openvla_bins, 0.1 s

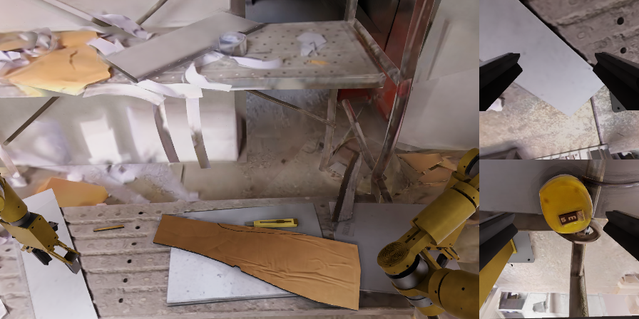R 490 319 916, -3 84 54, 100 2 3, 91. L -476 287 887, 4 70 71, 96 17 -22, 79. Camera 935, -2 -72 -69

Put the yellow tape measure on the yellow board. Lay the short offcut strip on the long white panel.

129 130 128 127 128 128 255 131 121 139 131 144 141 185
